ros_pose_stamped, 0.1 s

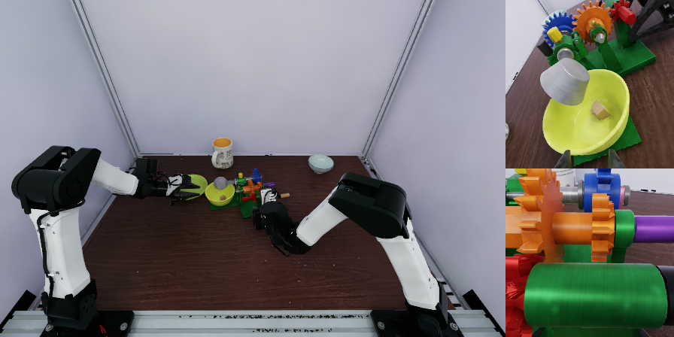R 370 -35 40, 90 26 -34, 27 -96 -1, 58. L 405 205 87, 25 -91 -33, -89 -9 -44, 26. Camera -171 6 665, 77 -1 -63, 0 -100 1
right_pose: {position: {x: 0.3705, y: -0.0354, z: 0.0400}, orientation: {x: -0.812, y: -0.111, z: -0.568, w: 0.082}}
right_gripper: {position: 0.0581}
left_pose: {position: {x: 0.4053, y: 0.2054, z: 0.0870}, orientation: {x: 0.511, y: -0.634, z: 0.532, w: 0.231}}
left_gripper: {position: 0.0258}

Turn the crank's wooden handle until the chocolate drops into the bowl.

right_gripper: {position: 0.0554}
left_pose: {position: {x: 0.4054, y: 0.2055, z: 0.0872}, orientation: {x: 0.511, y: -0.634, z: 0.533, w: 0.231}}
left_gripper: {position: 0.0252}
